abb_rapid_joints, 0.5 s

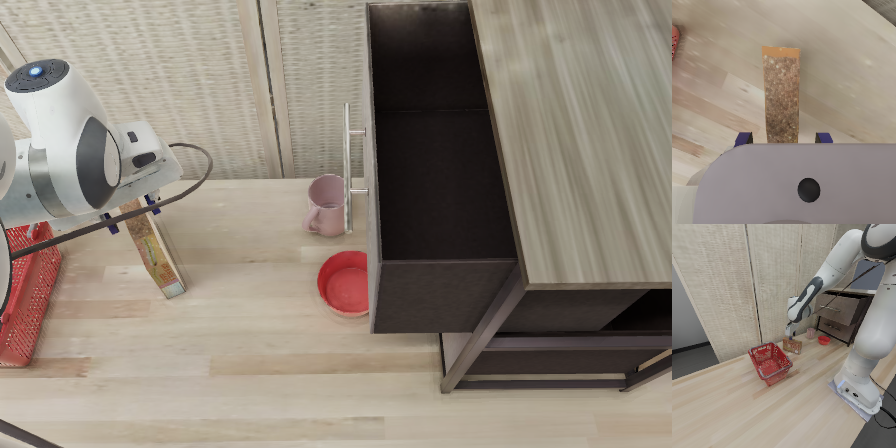R joints 13 1 -1 -147 -1 147 27, 439 93 156, -1 -1 -100, 51 -86 1, 59. Camera 1 -250 868, 51 2 -86, 1 -100 -2
MoveAbsJ [12.6,1.3,-0.5,-146.6,-0.7,147.3,27.4], vmax, fine, tool0;
g_MoveTo 58.6;

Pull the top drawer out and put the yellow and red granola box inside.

MoveAbsJ [12.6,2.4,-0.3,-147.3,-0.1,149.9,26.5], vmax, fine, tool0;
g_MoveTo 57.6;
